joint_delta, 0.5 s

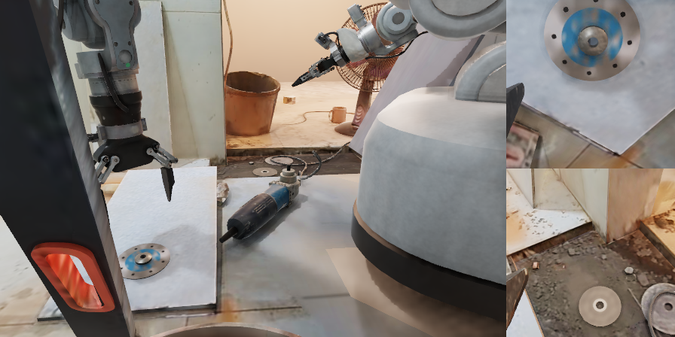R joints -114 72 28 124 11 -14 4, 315 -221 291, 83 10 -55, 13 -99 3, 101. L joints -17 -35 108 -86 -109 34 -11, 333 367 137, -6 -3 -100, -29 -96 4, 101. Camera -50 672 379, 47 -81 -34, -87 -50 0

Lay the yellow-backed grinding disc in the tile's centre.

R566510521403453539433500 L500501500499499501500501
